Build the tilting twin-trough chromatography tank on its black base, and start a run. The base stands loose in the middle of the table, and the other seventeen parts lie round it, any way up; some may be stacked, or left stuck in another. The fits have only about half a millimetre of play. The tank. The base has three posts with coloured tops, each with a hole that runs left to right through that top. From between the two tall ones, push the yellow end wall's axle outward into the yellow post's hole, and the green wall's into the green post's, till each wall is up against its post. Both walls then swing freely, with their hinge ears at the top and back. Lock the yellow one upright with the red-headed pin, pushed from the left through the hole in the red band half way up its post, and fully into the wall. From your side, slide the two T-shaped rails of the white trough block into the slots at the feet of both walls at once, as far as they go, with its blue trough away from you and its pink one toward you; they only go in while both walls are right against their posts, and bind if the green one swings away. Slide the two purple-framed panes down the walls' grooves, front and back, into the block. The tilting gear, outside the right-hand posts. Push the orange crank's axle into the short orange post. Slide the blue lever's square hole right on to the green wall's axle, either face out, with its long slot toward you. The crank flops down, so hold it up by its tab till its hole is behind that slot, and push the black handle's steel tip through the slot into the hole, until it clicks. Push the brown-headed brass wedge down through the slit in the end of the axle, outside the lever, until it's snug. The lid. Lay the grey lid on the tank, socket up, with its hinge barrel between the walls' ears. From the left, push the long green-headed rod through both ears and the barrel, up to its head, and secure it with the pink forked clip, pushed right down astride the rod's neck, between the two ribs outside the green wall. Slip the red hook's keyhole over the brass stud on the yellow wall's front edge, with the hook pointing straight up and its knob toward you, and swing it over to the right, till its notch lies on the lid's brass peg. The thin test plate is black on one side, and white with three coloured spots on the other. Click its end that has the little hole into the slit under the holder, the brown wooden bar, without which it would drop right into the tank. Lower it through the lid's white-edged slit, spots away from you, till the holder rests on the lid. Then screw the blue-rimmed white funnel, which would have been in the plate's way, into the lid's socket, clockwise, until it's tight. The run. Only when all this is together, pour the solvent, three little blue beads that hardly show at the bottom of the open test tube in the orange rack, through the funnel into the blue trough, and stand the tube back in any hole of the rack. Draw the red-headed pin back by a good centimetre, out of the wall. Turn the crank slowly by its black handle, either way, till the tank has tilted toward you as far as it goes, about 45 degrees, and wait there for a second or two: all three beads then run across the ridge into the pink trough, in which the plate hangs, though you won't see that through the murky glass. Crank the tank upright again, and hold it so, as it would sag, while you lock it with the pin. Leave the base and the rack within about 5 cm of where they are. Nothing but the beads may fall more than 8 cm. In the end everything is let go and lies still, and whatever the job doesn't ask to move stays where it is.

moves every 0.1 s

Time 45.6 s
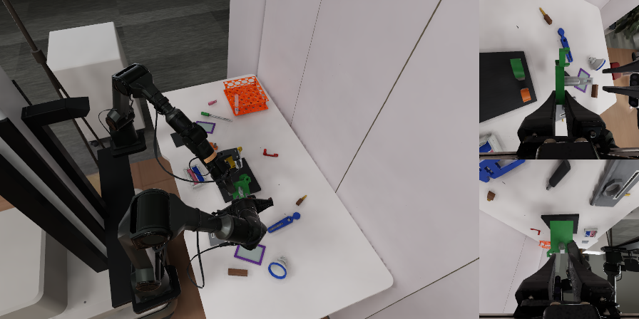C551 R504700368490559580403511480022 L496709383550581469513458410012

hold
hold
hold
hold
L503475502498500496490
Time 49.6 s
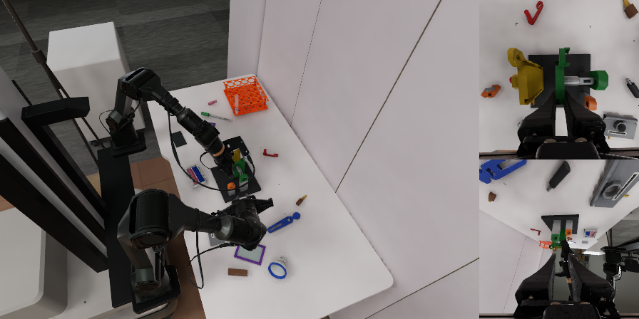C551 R504700368490559580403511480022 L494717413528594517539505408012

L502498497
L501498498
L501499498
L502499498
L501498498
L501499498
L501499498
L501499498
L501499498
L501499499
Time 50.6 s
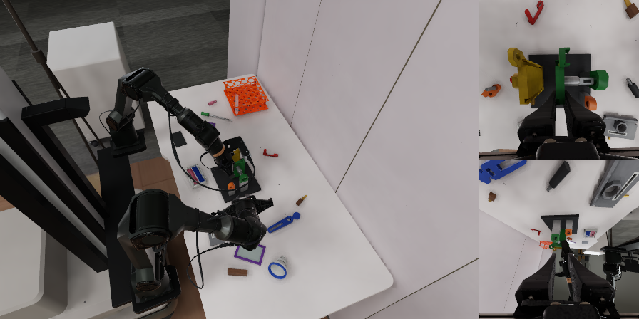C551 R504700368490559580403511480022 L494717413528594517539505408012

L501499499
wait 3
L501500497
L502500494
L503500492
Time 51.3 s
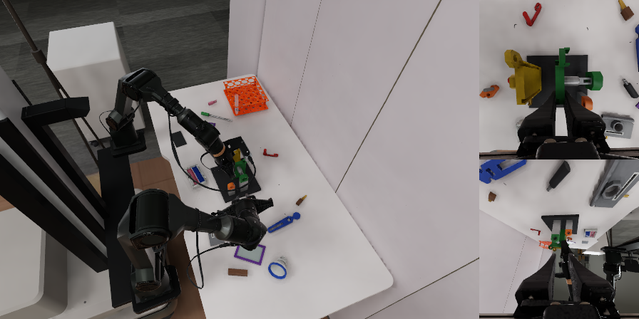C551 R504700368490559580403511480022 L495716411529594516538504408012

L503501492
L502502493500500501490
L501502495
L501501495
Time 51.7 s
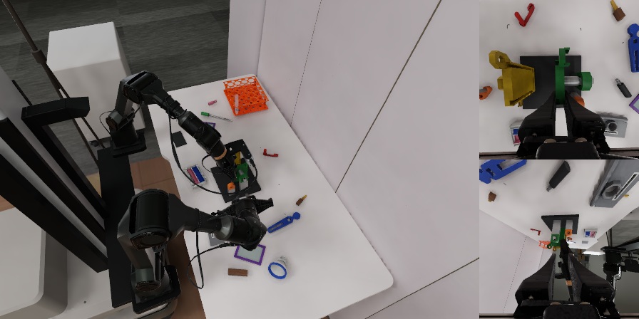C551 R504700368490559580403511480022 L496717408530594515538502407012

L501501495
L499501498
L500501497
L500501496
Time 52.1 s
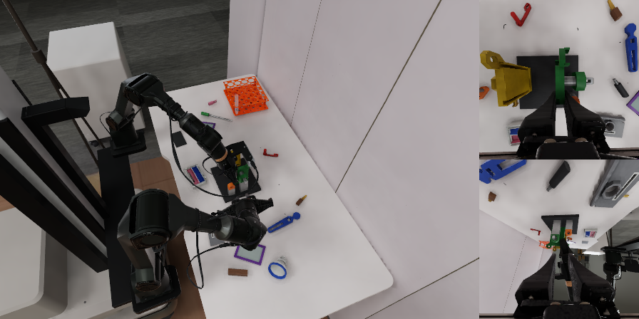C551 R504700368490559580403511480022 L497717406530594515538503407012

L501501495
L501501495
L501501495
L501501495
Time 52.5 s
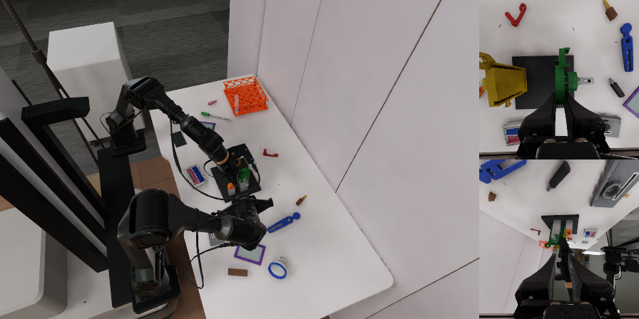C551 R504700368490559580403511480022 L498717403530594515537503407012

L501501495
L501501495
L502501494
L502501494
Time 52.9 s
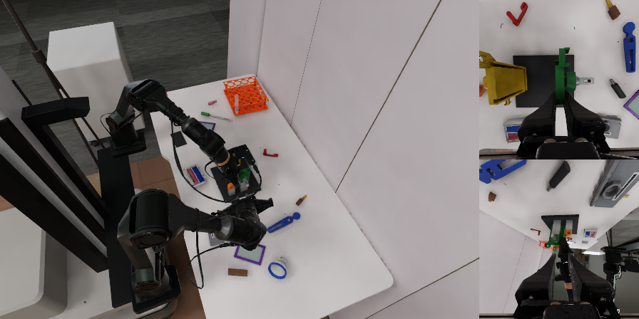C551 R504700368490559580403511480022 L498717403528594517539505408012

L502501495
L502501495
L502501494
L502501495
L502501495
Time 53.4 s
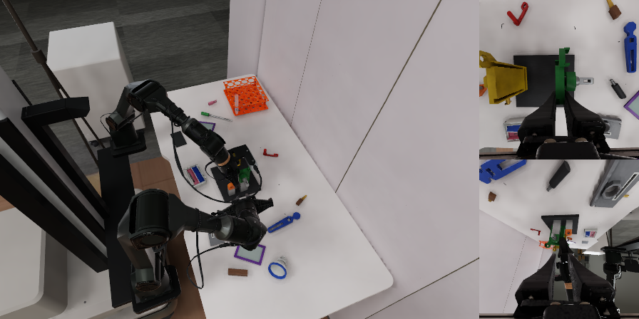C551 R504700368490559580403511480022 L498717403528594518539506408012

L502501495
L500500500500500500490
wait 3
L501500497499501498490
L502499495499501497490
L502499495499501497490
L501499495499502497490
L501499495499502498490
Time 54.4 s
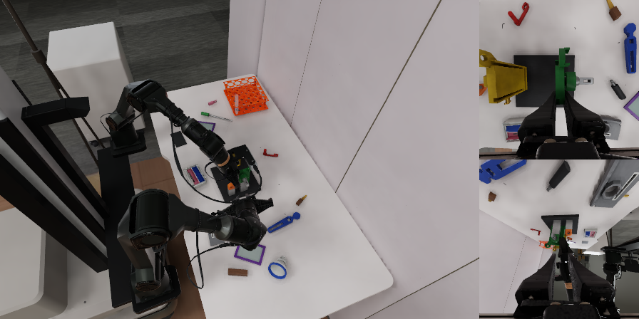C551 R504700368490559580403511480022 L498717403528594518540506409012

L502499495499502498490
L502499495
L501499495
L501499495
L502499495
L502498495
L502496495499502498490
L502496495499502498490
L502496495499502498490
L502496495499502498490
L502496495499502498490
L502497495
L502497495
L502497495
L502496495
L501497494
L501498493
L501498493
L501498493
L501498493
L501498493
L501498493
L501498493
L501498493
L501498493
L500499501500501500490
L499500508502499501490
L499500507502499500514
L499500507501499500507
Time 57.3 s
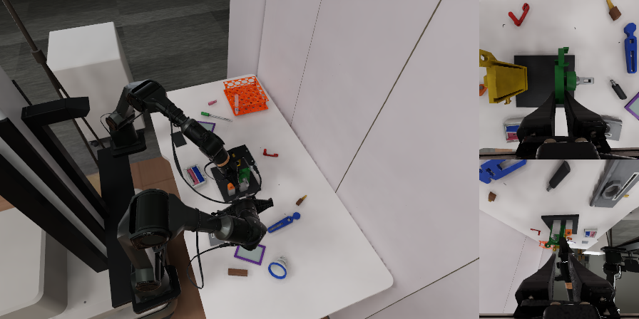C551 R504700368490559580403511480022 L498717402529594518539505408017

L499500506501499500505
L498500509502498501500
L497500512503498502500
L497500513503498502500
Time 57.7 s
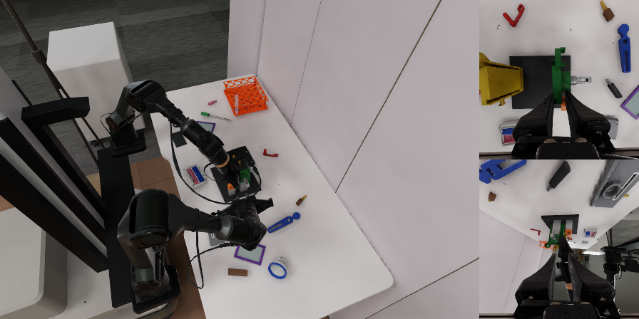C551 R504700368490559580403511480022 L499717401531594516538504408019

L497500512503498502500
L493492509503498502500
L489484505502498502500
L486472501
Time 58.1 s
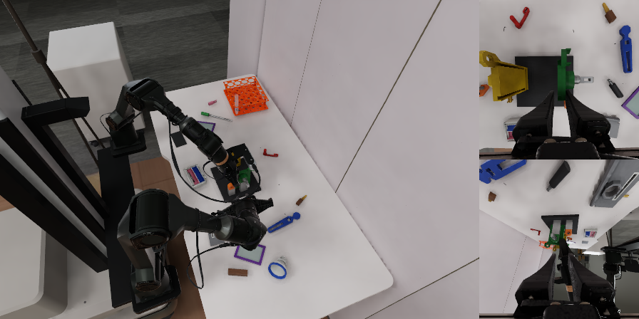C551 R504700368490559580403511480022 L498714403530594518539505408019

L484463497
L487472495
L491484495
L495495497
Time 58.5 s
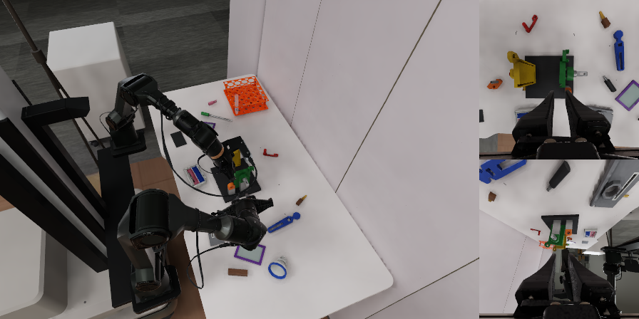C551 R504700368490559580403511480022 L495706402530593520540507409019

L497500497
L498500497
L498500497
L498500497
L499500498
